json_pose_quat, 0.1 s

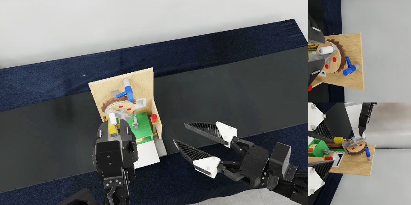R 418 -114 226, 68 68 -28, 71 -71 -1, 49. L 468 56 270, 92 -8 -37, -9 -100 0, 30. Camera 151 24 1007, 43 -10 -90, -22 -97 0
{"right": {"position": [0.418, -0.114, 0.226], "rotation": [0.233, -0.739, -0.305, -0.554], "gripper": 0.049}, "left": {"position": [0.468, 0.056, 0.270], "rotation": [0.025, 0.827, -0.036, 0.560], "gripper": 0.030}}

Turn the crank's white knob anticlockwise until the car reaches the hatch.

{"right": {"gripper": 0.050}, "left": {"position": [0.476, 0.056, 0.268], "rotation": [0.025, 0.827, -0.034, 0.560], "gripper": 0.031}}
